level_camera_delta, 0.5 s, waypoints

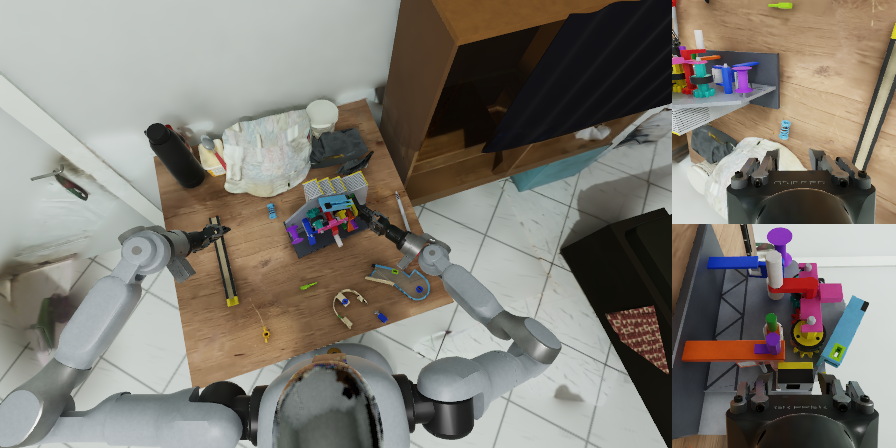R 59 1119 479, -80 0 59, 0 -100 0, 54. L -337 1010 359, 30 84 45, -79 48 -38, 36. Camera 1264, -1 93 36, 100 1 0

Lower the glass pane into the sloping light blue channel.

R553510455505496490523 L500500500500500500501
